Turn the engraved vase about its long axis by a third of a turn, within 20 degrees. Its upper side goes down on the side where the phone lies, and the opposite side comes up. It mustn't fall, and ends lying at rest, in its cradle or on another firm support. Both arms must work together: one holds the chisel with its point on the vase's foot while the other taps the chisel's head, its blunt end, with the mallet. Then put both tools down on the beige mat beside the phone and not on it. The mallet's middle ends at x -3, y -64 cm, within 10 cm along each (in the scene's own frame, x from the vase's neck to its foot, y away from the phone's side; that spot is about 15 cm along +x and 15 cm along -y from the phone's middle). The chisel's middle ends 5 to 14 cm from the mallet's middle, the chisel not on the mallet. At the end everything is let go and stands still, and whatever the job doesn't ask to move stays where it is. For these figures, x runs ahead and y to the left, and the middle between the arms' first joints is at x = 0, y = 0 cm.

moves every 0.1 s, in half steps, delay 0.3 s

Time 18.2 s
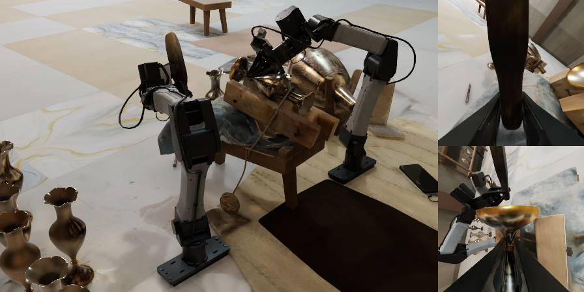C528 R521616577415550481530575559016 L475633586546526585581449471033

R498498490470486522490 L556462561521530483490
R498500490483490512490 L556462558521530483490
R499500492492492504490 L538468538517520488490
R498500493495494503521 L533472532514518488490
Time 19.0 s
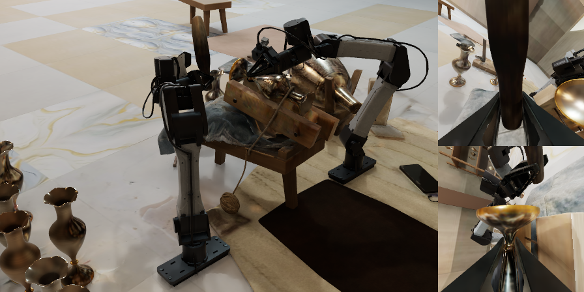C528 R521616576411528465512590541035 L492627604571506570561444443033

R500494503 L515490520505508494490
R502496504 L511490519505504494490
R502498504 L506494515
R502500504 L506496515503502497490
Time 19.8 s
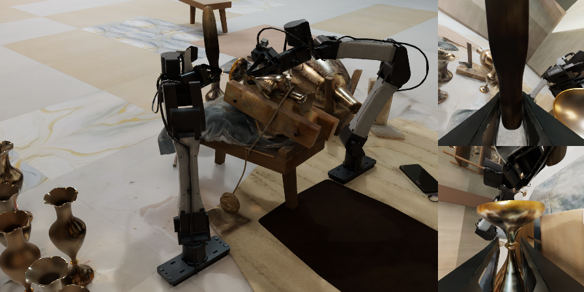C528 R521616575411527463511591540035 L498623609579497562551446433033

L497504510
L494504511
L492504509
L494506511
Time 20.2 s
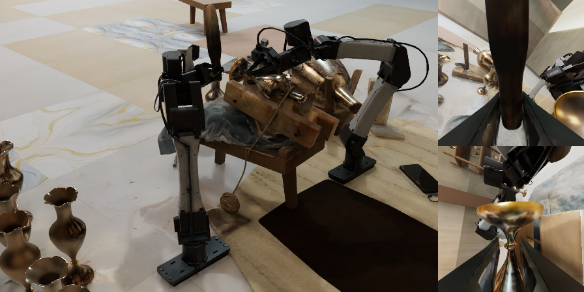C528 R521616576411527463511591540035 L499623610580496560549446431033

L494506508
L494506508
L495504506
L496502505
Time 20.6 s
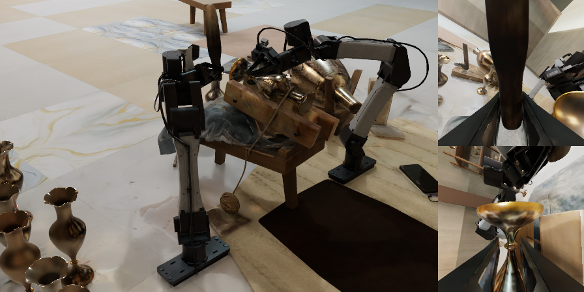C528 R521616576411527463511591540035 L499623610580496560548446431033

L496502505
hold
hold
hold
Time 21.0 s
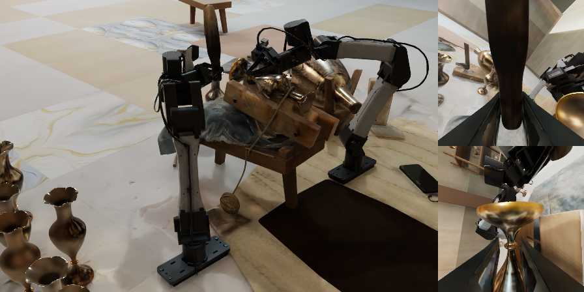C528 R521616576411527463511591540035 L499623611579496561549445432033

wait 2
R503504497510502490500
R505504497519504482500
R504502498530508475500
R504504498535508472500
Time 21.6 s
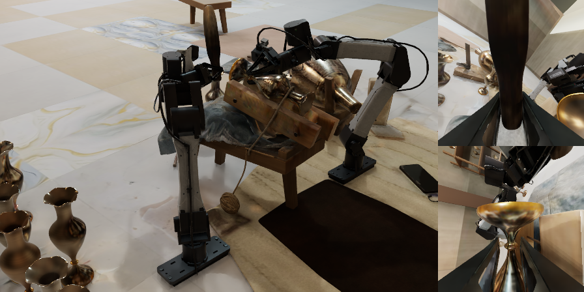C528 R521617576411528464512591540036 L499624611579496561550445433033

R506516502536510468500
R507524508539512464500
R508522506528508474500
R509520508519506482500
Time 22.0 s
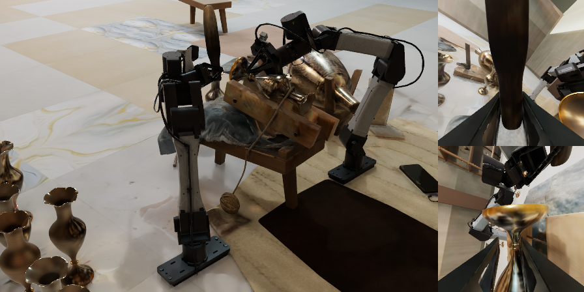C528 R520614575414542471522582552036 L499624611579496561550445433033

R511518506512504489464
R506510502508502493464
R501502498504500498485
R503502497504500498484
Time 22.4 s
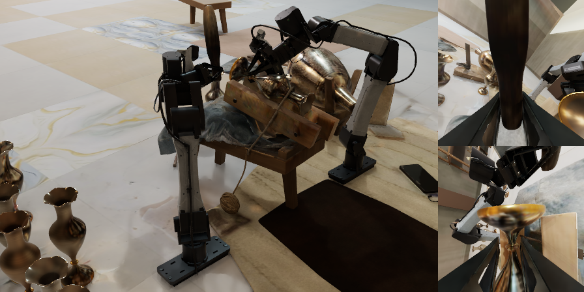C528 R521617576418553479533573559016 L499624611579496561550445433033

R503502497504500498484
R500502497492496507490
R500500497482494516490
R498500496471490523490
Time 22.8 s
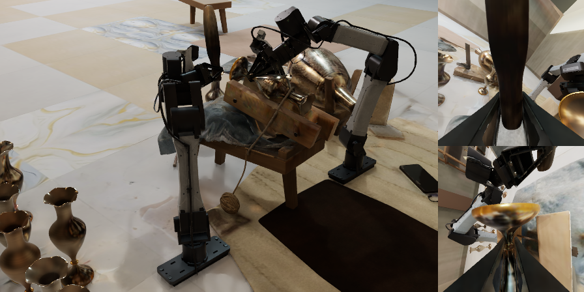C528 R521617576418553481533573560017 L499624611579496561550445433033

R497500495465488528490
R497500495465486528490
R497498495463486530490
R497500495474490520490
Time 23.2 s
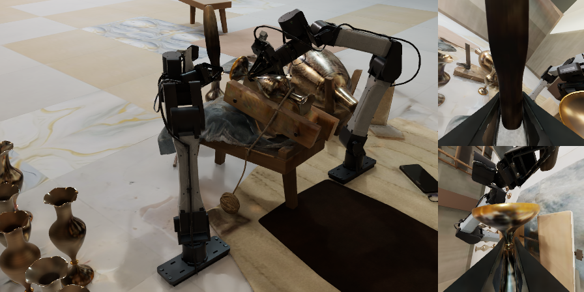C528 R521616576414543474524581553017 L499624611579496561550445433033

R497500495483492512490
R498500496492494507520
R497500497493496505520
R497500497495496503517
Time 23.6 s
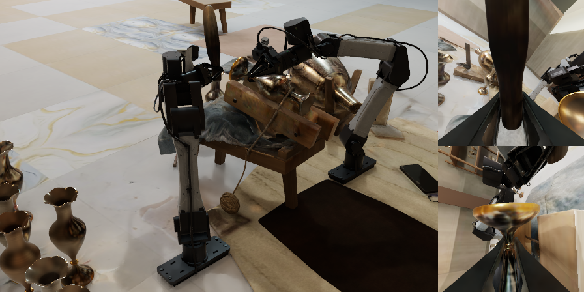C528 R521616576411530466514589543017 L499624611579496561549445433033

R497496500493498505500
R497496500496498505500
R500496500
R500494500
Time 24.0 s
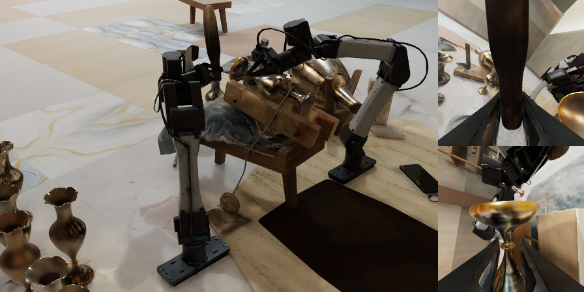C528 R521617576411529464513590542035 L499624611579496561549445433033

R502494501
R502496501
R502498501
hold
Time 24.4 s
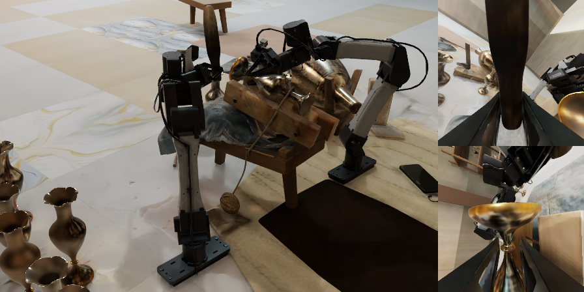C528 R520617576411527464511591541035 L499624611579496561549445433033

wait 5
R518494509502500504500
R536488519503500505500
R550480537508500512500
R555476547513498516500
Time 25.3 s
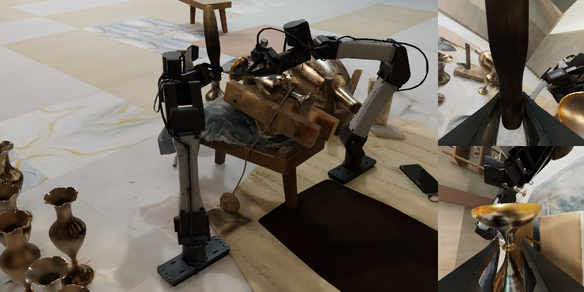C528 R522616577410526464510591541035 L499624611579496561549445433033

R539488557517494517500
R524496560519492515500
R501504560522488518500
R487502554522486523500
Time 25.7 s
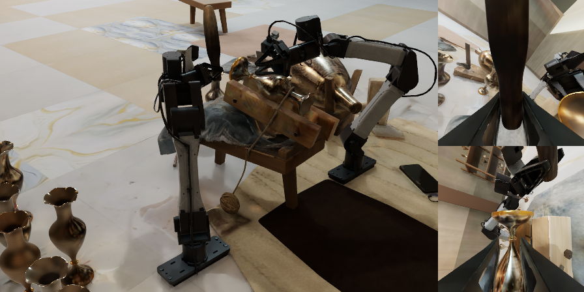C528 R529610585407518468503590544035 L499624611579496561549445433033

R474498551524484527525
R464498551526484531525
R454498551526484534512
R453500549527484537500
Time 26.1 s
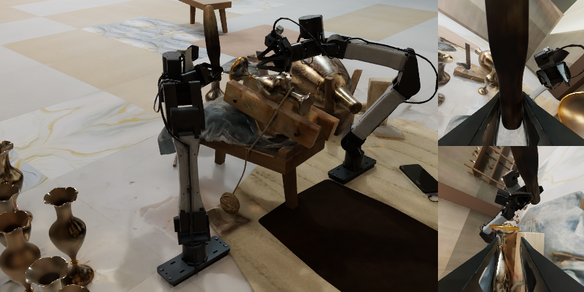C528 R529611599405513470496586551048 L499624611579496561549445433033

R450498547530486539500
R452498544531488541500
R466490526525490533500
R470490522523492532500
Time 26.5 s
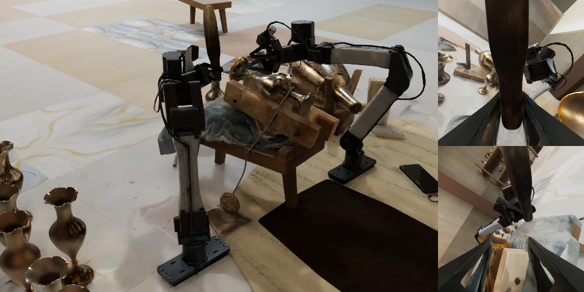C528 R521614609405503468482579558060 L499624611579496561549445433033

R474490520522492530500
R473500524520494526500
R474510523515496520500
R478508518515498517500
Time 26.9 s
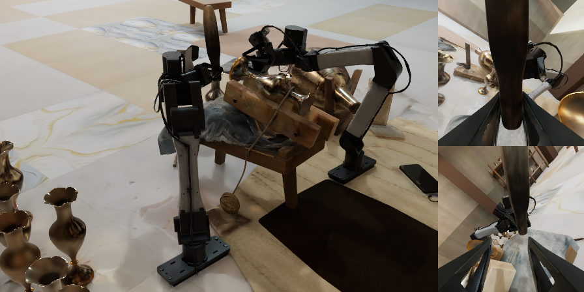C528 R516614614407492464469569565060 L499624611579496561549445433033

R482506513513498516500
R483508515511498512500
R486512512508498506500
R486514512506498505500
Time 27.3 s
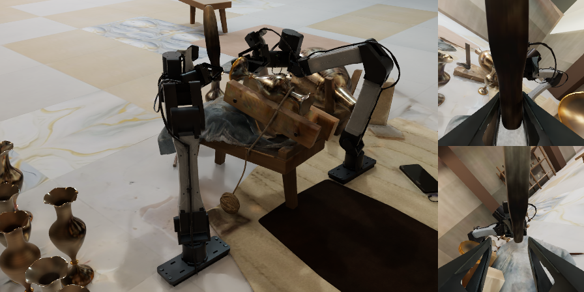C528 R513614617409486462462561569060 L499624611579496561549445433033

R483514512506500505500
R480518515505500507500
R484518513
R488514511
